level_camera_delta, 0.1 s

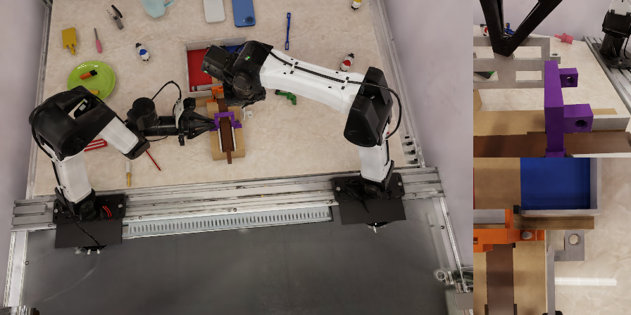R 13 791 402, -3 97 25, 99 0 13, 4. L -77 836 341, 99 12 9, 11 -19 -98, 13. Camera 912, 0 96 28, 100 0 0

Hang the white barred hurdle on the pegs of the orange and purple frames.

R494500501500501500496 L501499496505499502488
